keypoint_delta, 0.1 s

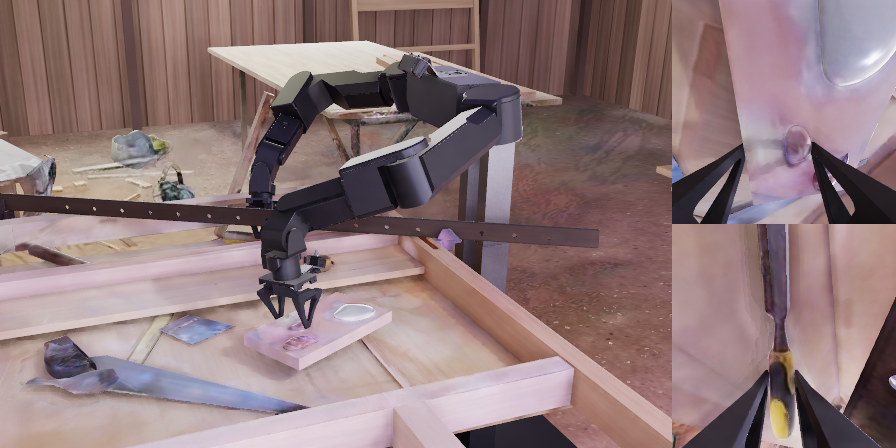R -201 752 1969, -4 85 -53, -10 -53 -84, 28. L -85 721 1426, 11 99 -9, 76 -14 -64, 73. Camera 785, 0 34 94, 100 0 0

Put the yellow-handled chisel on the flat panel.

R499480507493483473498512520 L548493486475508546524494473
